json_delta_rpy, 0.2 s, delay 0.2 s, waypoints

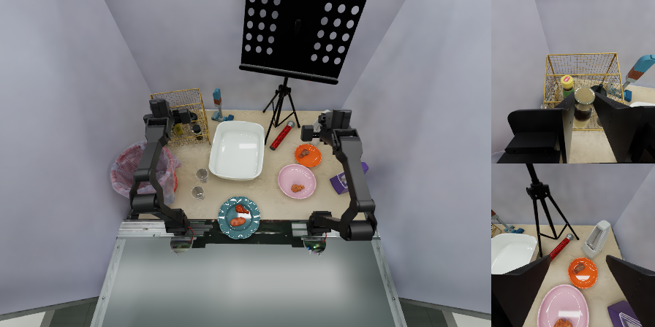R 360 -300 293, 78 1 -63, 2 -100 0, 86. L 463 360 270, 84 19 -51, 22 -98 -1, 21. Camera -166 13 950, 48 0 -88, 0 -100 0

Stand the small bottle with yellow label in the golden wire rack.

{"right": {"position": {"x": -0.2, "y": 0.5, "z": 0.4}, "rotation": {"roll": 0.0, "pitch": -0.1, "yaw": 0.1}}, "left": {"position": {"x": 6.0, "y": 10.0, "z": 2.0}, "rotation": {"roll": 0.0, "pitch": -0.1, "yaw": 1.7}, "grip": 0.00}}
